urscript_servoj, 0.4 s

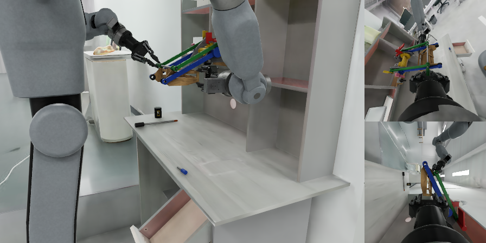R joints 28 57 -116 80 -29 32 63, 469 10 284, -1 100 -2, 3 2 100, 41. L joints 108 -28 -63 -139 -1 9 46, 380 169 314, 58 -59 -56, -71 -1 -71, 15. Camera 25 -881 410, 38 88 -28, 92 -40 0
servoj([0.4840, 1.0033, -2.0240, 1.4025, -0.5003, 0.5508, 1.1042]) # right
rq_move(152) # right
servoj([1.8787, -0.4970, -1.1062, -2.4175, -0.0258, 0.1610, 0.8052]) # left
rq_move(218) # left

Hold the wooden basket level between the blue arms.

rq_move(255) # right
servoj([1.8631, -0.4778, -1.0754, -2.4326, -0.0258, 0.1846, 0.7831]) # left
rq_move(255) # left
